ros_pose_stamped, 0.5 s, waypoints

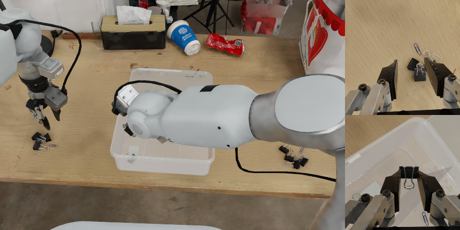R 659 98 82, 57 19 -80, 69 -64 34, 24. L 642 328 87, 0 0 -100, -88 47 0, 34. Camera 8 -15 865, 66 1 -75, 4 -100 1
right_pose: {position: {x: 0.6586, y: 0.0978, z: 0.0820}, orientation: {x: 0.850, y: 0.420, z: 0.315, w: 0.042}}
right_gripper: {position: 0.0236}
left_pose: {position: {x: 0.6419, y: 0.3281, z: 0.0869}, orientation: {x: -0.516, y: 0.856, z: 0.000, w: 0.000}}
left_gripper: {position: 0.0341}

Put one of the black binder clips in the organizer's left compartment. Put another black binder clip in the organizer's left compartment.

right_pose: {position: {x: 0.6792, y: 0.1057, z: 0.0425}, orientation: {x: 0.850, y: 0.417, z: 0.318, w: 0.044}}
right_gripper: {position: 0.0371}
left_pose: {position: {x: 0.6583, y: 0.3956, z: 0.0691}, orientation: {x: -0.525, y: 0.851, z: 0.000, w: 0.000}}
